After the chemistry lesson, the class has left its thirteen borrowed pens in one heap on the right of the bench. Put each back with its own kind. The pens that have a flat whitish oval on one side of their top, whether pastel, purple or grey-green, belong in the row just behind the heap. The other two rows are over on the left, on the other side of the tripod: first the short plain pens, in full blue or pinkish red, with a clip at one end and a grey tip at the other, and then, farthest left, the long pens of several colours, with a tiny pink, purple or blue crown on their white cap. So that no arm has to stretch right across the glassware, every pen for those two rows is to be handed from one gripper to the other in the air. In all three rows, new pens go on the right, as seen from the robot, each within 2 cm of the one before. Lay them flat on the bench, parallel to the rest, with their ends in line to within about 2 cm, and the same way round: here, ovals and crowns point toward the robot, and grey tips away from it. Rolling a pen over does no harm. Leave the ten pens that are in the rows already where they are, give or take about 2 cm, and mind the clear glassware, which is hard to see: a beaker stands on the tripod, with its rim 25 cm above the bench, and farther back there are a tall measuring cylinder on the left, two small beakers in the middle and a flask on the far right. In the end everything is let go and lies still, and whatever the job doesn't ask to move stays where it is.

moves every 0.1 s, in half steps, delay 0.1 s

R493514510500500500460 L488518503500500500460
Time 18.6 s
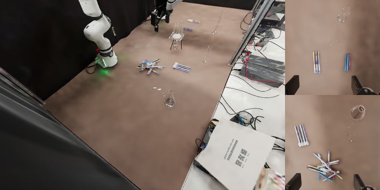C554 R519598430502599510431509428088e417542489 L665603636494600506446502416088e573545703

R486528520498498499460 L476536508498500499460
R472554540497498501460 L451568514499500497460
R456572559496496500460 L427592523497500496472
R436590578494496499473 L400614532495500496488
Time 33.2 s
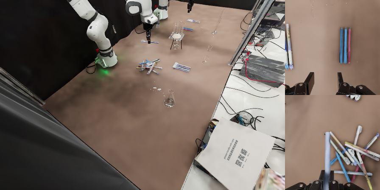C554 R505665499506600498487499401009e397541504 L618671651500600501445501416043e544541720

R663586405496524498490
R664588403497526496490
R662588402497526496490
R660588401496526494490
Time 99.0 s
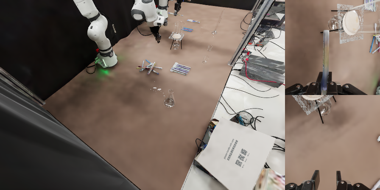C554 R518672507517597516550505414031e410541501 L573657604470585456453447430011e548541723

R458626380460404523500 L610556632524494487490
R470626406473422520500 L610556632524496487490
R484626432481438517500 L609556630525496485490
R502608463491460509500 L610554628525498485490
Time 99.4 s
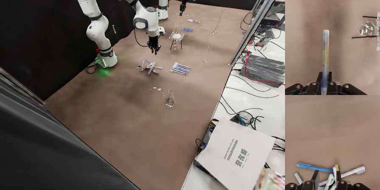C554 R509689490502600501580499440031e422543497 L591666622477591466451459423011e548541724

R513592486496474505500 L609558625525498485490
R519562498500484500500 L610562623525498485490
R520536501501488498500 L612568622525500485490
R518518500501490498500 L616572620525500485490
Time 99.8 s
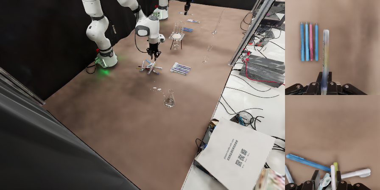C554 R509699488499600499584501446031e432546495 L608673640485596477449472418011e549541723

R515508501501492498500 L618576619525500485490
R513506500501492498500 L619578617527500486490
R511508501501492498500 L623578614527500486490
R509508500501494498500 L621582604525500485490
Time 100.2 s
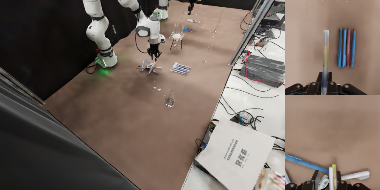C554 R510699488499600499585500448031e433546495 L624682659493599489448487416011e555541717

R508510502 L617586598524500487490
R506508501 L592600573520500492490
R504506502 L567612550514500493490
L542604524511500496490
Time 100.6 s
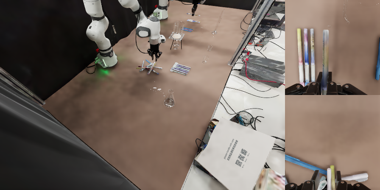C554 R511700488500600499586500449031e434547494 L639694672499600498448498415011e568543710

L523592511507500499490
L514560502
L513534500
L512514499
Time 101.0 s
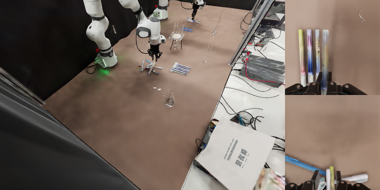C554 R511701487500600500586500449031e435547494 L640704674499600501447500415011e578546704

L510504498
L507504499
L504504500
L502504501
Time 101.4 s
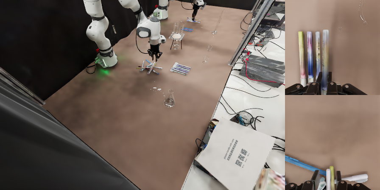C554 R511701488500600500586500449031e435547494 L641704673499600501447500415011e579547703

L502504501
L502506501
L499506502
L500504500
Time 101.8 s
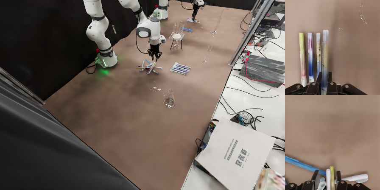C554 R511701488500600500586500449031e435547494 L642705674500600501447500415011e579547703

L498502499
hold
hold
hold
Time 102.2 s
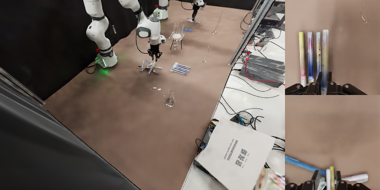C554 R511701488500600500586500449031e435547494 L641705673499600501448500415011e580547703

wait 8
R496500500
R496500500
R494512499
R494522499
R495530497
R499536497
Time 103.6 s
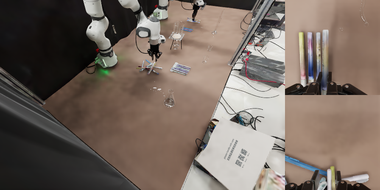C554 R510701488500600500586500449031e435547494 L642705673500600501448501415011e580547703

R502540496
R505542498
R507540499 L498504499
R508538497 L497510501
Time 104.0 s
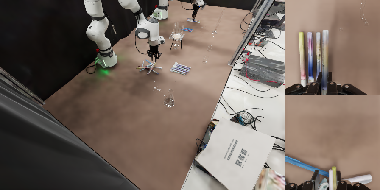C554 R509703488500600500586500449031e436547494 L642705673500600501448501415011e580547703

R508534497 L497514501
R510530498 L497520501
R510528498 L497524501
R510526498 L497526501
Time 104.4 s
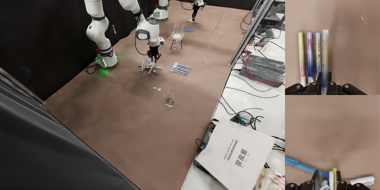C554 R509705488500600500586500449031e438548494 L641706673500600501448501415011e580547703

R511524496 L497524501
R511524496 L497522501
R511522496 L499518502
R510522498 L500516500
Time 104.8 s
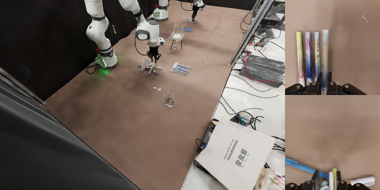C554 R509706488501600500586500448031e439549494 L641707673500600501447501415011e581548702

R510516498 L500514500
R510508498 L500514500
R508502497500500500468 L500512500500500500514
R505496498500500500468 L500512500500500500508
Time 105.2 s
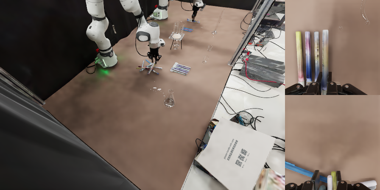C554 R510709488500600500586500449031e441550493 L641708673500600501447501415011e582548701

R501496498500500500469 L500512500500500500508
R496496498500500500484 L500508500
R496496500500500500492 L500504500
R494496499500500500492
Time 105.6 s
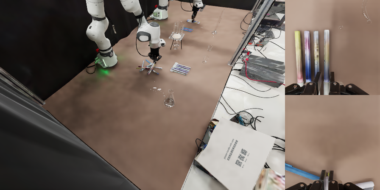C554 R511709488500600500586500449008e442550493 L641709674500600501447501415019e583549701

R494496499500500500492
R494496499 L504498497
R494496499
R494496499
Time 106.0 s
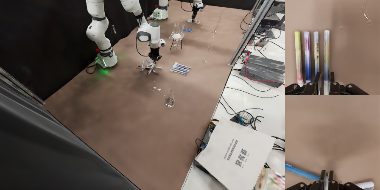C554 R511709488500600500586500449008e442550493 L641709673500600501447501415019e583549701

R496496500
R496496500
R495484502 L497480501
R495470502 L497462501
R495450502 L492424503
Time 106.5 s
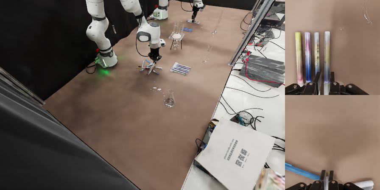C554 R511708487500600500586500449008e440550493 L642709673500600501448501415019e582548702

R493434501 L488388506
R483414481500504500492 L465368519
R472402462500506500492 L442360534
R453410427500510500492 L430388544499500497525
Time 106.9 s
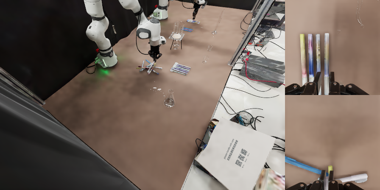C554 R511699485500600499585500448008e433547494 L641696673498600501447500415019e573544707

R439422400501514498492 L423420550500498496525
R432436383503516499492 L438454541500498496524
R429446380503516499492 L456476532502498496512
R439454396503516499492 L473488525
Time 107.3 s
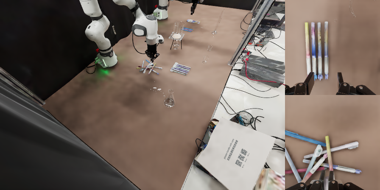C554 R502689467499600498581499442008e421543494 L634688676499600499447499415044e560541716

R449460411504514497492 L484490519
R463468438504510497492 L490490517
R474474457504506497492 L491490518
R485482480 L490490515
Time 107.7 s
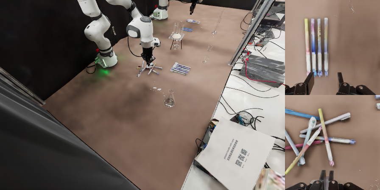C554 R495685454500600498577499436008e415541493 L633688677499600500447500415044e557541717

R493488497 L490490511
R497490505 L492490507
R499492506 L496492503
R501492507
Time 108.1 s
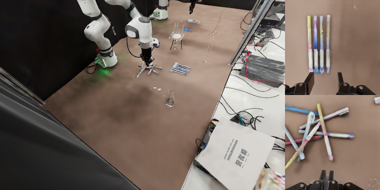C554 R494684452500600499576499435008e414541493 L631686679500600500448500415044e555540719

R501490507
R501492507 L503504499
R502492505 L503506499
R502496505 L503506499
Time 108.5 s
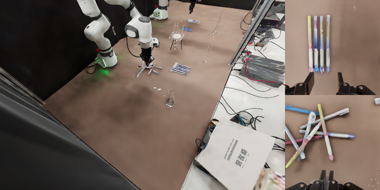C554 R494683452500600499577499436008e413541493 L631686679500600500448500415044e554540720

R502498505 L503506499
R502502505 L503506499
R503502504 L503506499
L503506499
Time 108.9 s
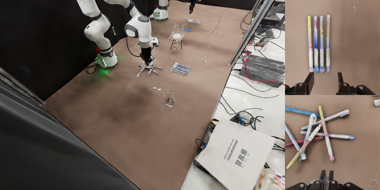C554 R494683453501600500577499436008e412541493 L631686679500600500448500415044e554540720

L503506499
L503506499
L503506499
L503504499
L504502497
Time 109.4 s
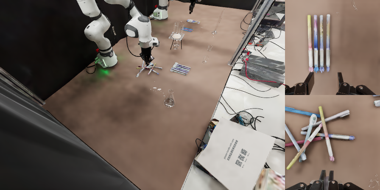C554 R494683453501600500577499436008e412541493 L631686679500600501448500415044e555540719

L505500498
L506498496
L506498496
L506498496
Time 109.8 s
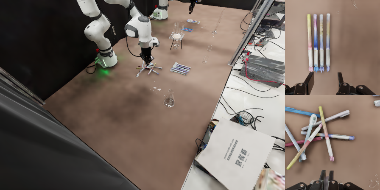C554 R494683453501600500577499436008e412541493 L631686679500600501448500415044e555540719

L504500497
hold
hold
hold
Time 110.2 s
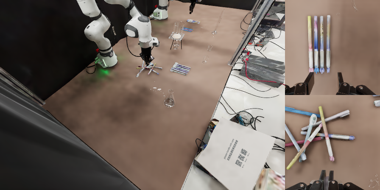C554 R494683453501600500577499436008e412541493 L632686679500600501448500415044e555540719

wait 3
R521504497499510502492
R540506495501520503492
R577512492502540505492
R606520491503556508492
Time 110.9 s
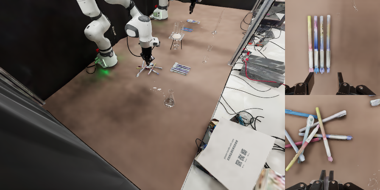C554 R497682452501600500572499430008e416542492 L632687679500600501448500415044e555540719

R639530491504570511492
R660538490505580513492
R672544487505584513492
R676546484504586515492
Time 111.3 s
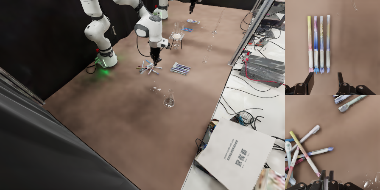C554 R516683451498600501541502409008e430546488 L632687679500600501448500415044e555540719

R677546483502588514492
R678544481499588515492
R674542479499588515492
R670540477498586514492
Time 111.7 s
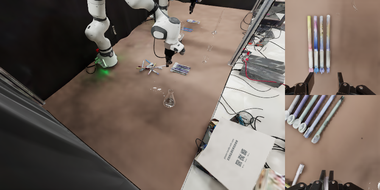C554 R541687450494600504498504400008e449557484 L632687679500600501448500415044e555540719

R660548477498582514492
R653558478496576513492
R620580480497560512492
R593598482497544510492
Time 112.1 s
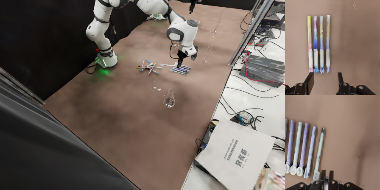C554 R562692448490599506460502408008e465572482 L632687679500600501448500415044e555540719

R558594486497528507492
R533582487497518505492
R518550491498510504492
R512524493499508502492
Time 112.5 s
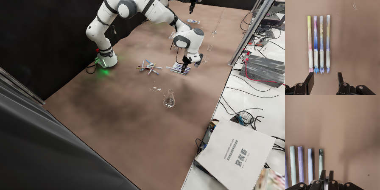C554 R568705447488599507452500412008e473584480 L632687679500600501448500415044e555540719

R509508495499506502492
R507504495499506502492
R503506495499506502492
R500508496498506504492
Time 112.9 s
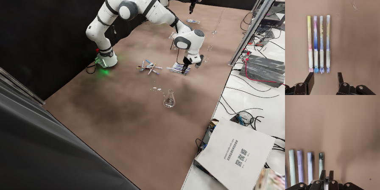C554 R569704446489599507451500413008e473586480 L632687679500600501448500415044e555540719

R499510497499506502492
R501510498
R503508499
R503504499
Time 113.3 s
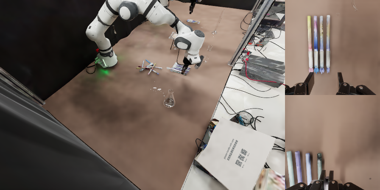C554 R569706446488599507449500414008e474587480 L632687679500600501448500415044e555540719

hold
hold
hold
hold
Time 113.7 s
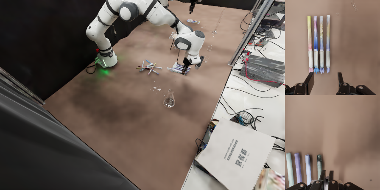C554 R569706446488599507449500414008e475588480 L632687679500600501448500415044e555540719

hold
R513502491
R528506483
R540510477
R546516473
R540520477
R532520480
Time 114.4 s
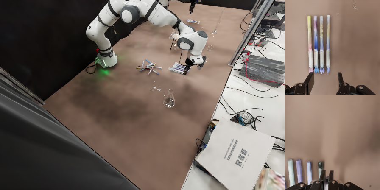C554 R574706444488599506450499414008e476593479 L632687679500600501448500415044e555540719

R521518484
R512514488
R506510492
R503508493
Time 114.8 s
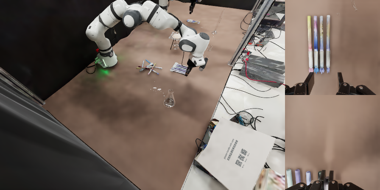C554 R576709442488599506450499414008e478598478 L632687679500600501448500415044e555540719

R501504494
R501504494
R501504494
R501504494
R501502494503502499514
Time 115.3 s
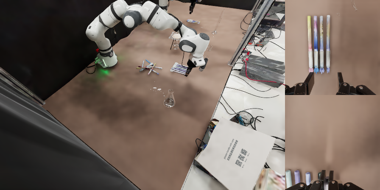C554 R576709442488599506450499414008e478599478 L632687679500600501448500415044e555540719

R501502494503502499508
R503502495503502499508
hold
hold
